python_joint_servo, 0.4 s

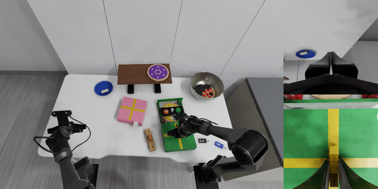R joints 35 85 -31 -10 32 40, 192 -181 71, 19 2 -98, 8 -100 0, 11. L joints 34 46 -25 -19 37 36, 202 388 195, 58 20 -79, -17 98 12, 0. Camera -131 37 982, 54 -1 -84, -1 -100 0
right.servo_j([0.608, 1.488, -0.545, -0.171, 0.559, 0.700])
right.gripper.move(0.011)
left.servo_j([0.599, 0.802, -0.440, -0.325, 0.653, 0.637])
left.gripper.move(0.000)

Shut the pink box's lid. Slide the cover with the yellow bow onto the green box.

right.servo_j([0.561, 1.547, -0.606, -0.155, 0.555, 0.639])
right.gripper.move(0.000)
left.servo_j([0.602, 0.795, -0.444, -0.319, 0.635, 0.639])
